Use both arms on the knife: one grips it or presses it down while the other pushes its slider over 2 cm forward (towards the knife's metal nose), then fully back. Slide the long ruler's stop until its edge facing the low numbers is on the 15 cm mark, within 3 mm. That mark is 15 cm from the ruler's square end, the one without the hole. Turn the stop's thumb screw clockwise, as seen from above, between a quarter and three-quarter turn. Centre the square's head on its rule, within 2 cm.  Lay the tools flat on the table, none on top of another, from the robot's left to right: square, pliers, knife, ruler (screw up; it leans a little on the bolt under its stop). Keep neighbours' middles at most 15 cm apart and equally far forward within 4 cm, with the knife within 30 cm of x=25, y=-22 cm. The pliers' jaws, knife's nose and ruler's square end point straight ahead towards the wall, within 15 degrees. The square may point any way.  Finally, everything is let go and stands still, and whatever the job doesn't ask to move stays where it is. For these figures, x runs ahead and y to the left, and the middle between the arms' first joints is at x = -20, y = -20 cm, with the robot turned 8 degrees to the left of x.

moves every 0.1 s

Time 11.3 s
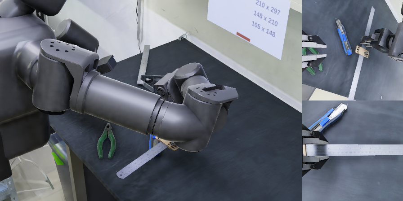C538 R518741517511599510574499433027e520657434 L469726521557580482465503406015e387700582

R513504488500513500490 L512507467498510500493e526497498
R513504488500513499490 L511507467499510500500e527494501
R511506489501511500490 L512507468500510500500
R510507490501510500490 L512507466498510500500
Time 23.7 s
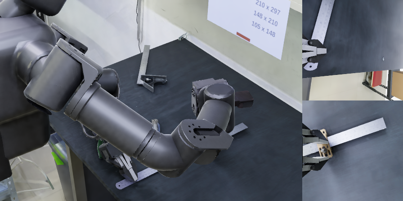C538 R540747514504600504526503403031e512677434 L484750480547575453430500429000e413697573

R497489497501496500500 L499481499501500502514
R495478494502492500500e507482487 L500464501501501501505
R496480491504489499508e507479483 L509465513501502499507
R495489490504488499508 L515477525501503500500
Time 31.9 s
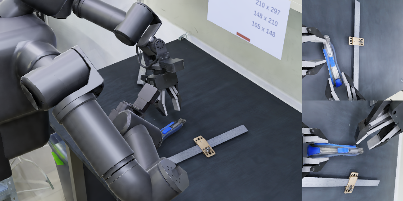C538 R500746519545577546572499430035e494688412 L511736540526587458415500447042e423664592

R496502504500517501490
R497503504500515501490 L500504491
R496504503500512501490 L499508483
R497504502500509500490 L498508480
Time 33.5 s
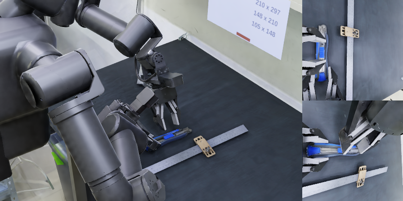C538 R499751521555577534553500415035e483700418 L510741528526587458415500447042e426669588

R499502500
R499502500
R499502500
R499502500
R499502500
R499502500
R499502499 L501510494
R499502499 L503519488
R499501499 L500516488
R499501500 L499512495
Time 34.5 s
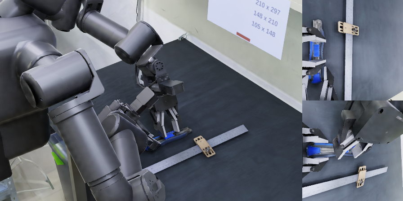C538 R499751521555577534553500415035e483700418 L511746525526587458415500447042e427671585

R499502500 L500513500
R499501499 L499511499500499500486
L499505499500499500486
L500500499500500500490
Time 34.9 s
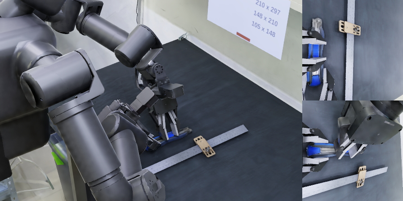C538 R499751521555577534553500415035e483700418 L511749525527587458416500446031e427673584

hold
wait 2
L503501502
L506501504
L509500506
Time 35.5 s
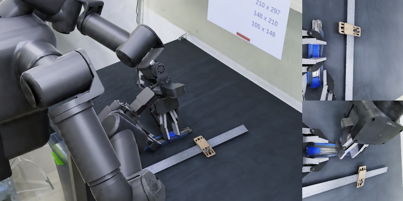C538 R499751521555577534553500415035e483700418 L512749526527587458416500446031e428673584

L509500507
L509501506
L507501505
R498501500 L506501505
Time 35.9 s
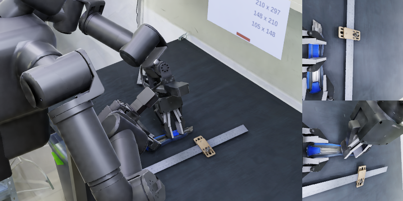C538 R499751521555577534553500415035e483700418 L515749527527587458416500446032e429672583

R498501500 L505500505
R498501500 L506500505
R498501500 L507501506
R498501500 L507501506
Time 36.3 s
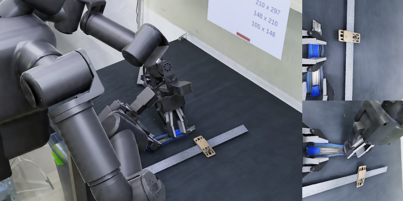C538 R499751521555577534553500415035e483700418 L517749528527587458416500446031e430672582

R498501500 L504500504
R498501500 L502500503
R498501500 L501500502e499504498
R498501500 L501500502e499504499
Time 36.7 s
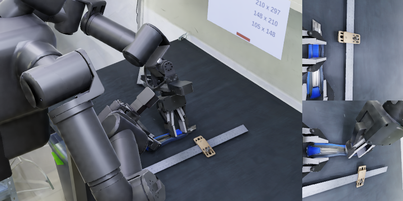C538 R499751521555577534553500415035e483700418 L517749529527587458416500446031e430672581

R498501500 L501500502
R498501500 L501500502
R498501500
R498501500
R498501500
R498501500
R498501500
R498501500
R498501500 L498500500
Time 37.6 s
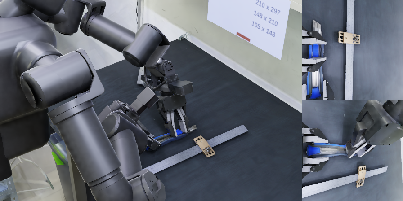C538 R499751521555577534553500415035e483700418 L518749529527587458416500446031e430672582

R498501500 L495500498
R498501500 L490500494
L487500491
L485500488
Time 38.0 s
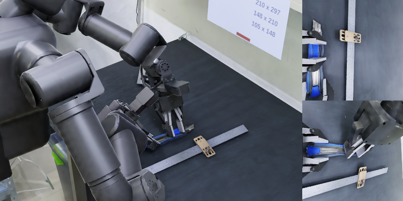C538 R498751521554577534553500415035e483700418 L515749528528587459416502445031e428673583

L486501487
L488501489
L491501491
L492500492
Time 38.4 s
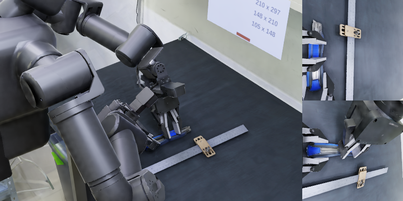C538 R498751521554577534553500415035e483700418 L512749526528587459416502445031e427674584

L491500492
L491500491
L491500491
L491500492
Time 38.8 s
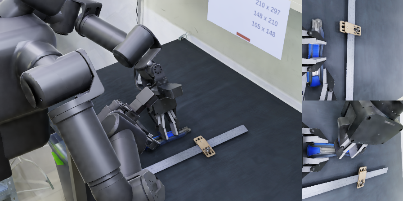C538 R498751521554577534553500415035e483700418 L510749525528587459416502445031e426674585

L493500493
R501501499 L495501494
R502501499 L495501494
R502501499 L496500494
R502501499 L496500494
R502501499 L496500494
R502501499 L496500494
R502501499 L496500494
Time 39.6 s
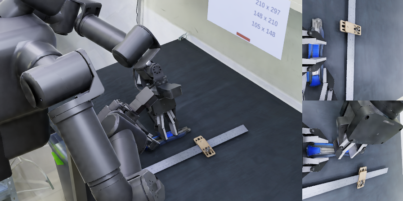C538 R498751521554577535553500416035e483700418 L510749525529587459416502445031e426674585

R502501499 L498500497499501502512
R502501499 L500500500499501502512
R502501499500501499522 L498487507499501501509
R502501499500501499522 L497473514
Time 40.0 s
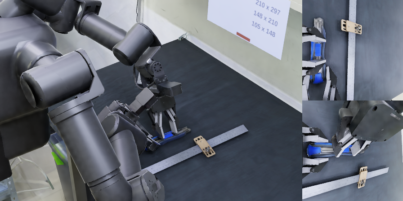C538 R498752520554577534553500415045e483700418 L509746527526587458416499446042e425673586

R502499500500500500518 L498476512
R502485502500500500505 L499486519501495502506
R502473502e499501501 L496492528502491505506
R501468503500499499500e499502501 L498491537503489505500
